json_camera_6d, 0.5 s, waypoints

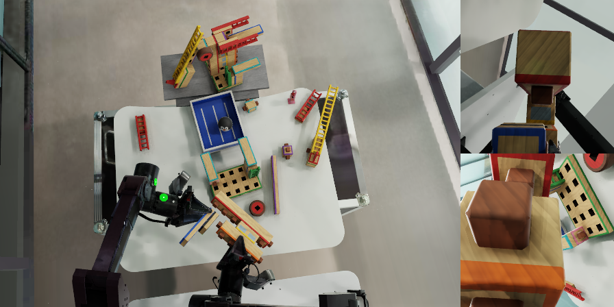R 18 231 959, 14 -71 69, -42 58 69, 31. L -66 163 982, 89 27 36, 45 -59 -67, 31. Camera 1200, 0 -29 -96
{"right": {"position": [0.018, 0.231, 0.959], "rotation": [0.895, 0.390, 0.219, -0.424, 0.583, 0.693], "gripper": 0.031}, "left": {"position": [-0.066, 0.163, 0.982], "rotation": [-0.028, -0.757, 0.653, 0.449, -0.593, -0.668], "gripper": 0.031}}

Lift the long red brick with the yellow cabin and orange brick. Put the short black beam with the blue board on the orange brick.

{"right": {"position": [0.018, 0.231, 0.959], "rotation": [0.895, 0.389, 0.217, -0.422, 0.584, 0.693], "gripper": 0.016}, "left": {"position": [-0.063, 0.160, 0.970], "rotation": [-0.009, -0.757, 0.653, 0.410, -0.598, -0.689], "gripper": 0.015}}
